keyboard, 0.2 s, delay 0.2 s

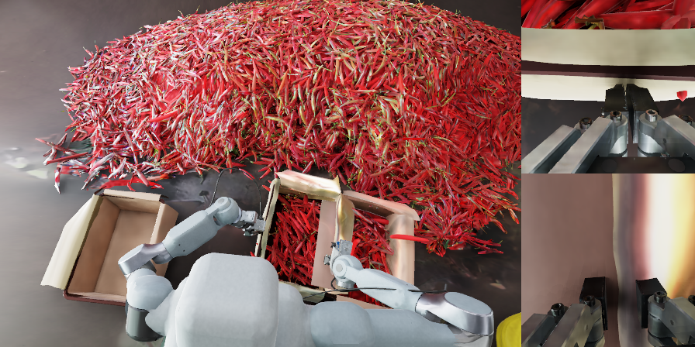R 326 1341 189, 5 97 25, 97 0 -22, 19. L 25 1359 305, 46 88 -8, -17 0 -98, 3. Camera 1537, 2 92 40, 100 -2 0

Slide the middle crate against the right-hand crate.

R> r20 w1 z5 L> a31 r26 w5 z15
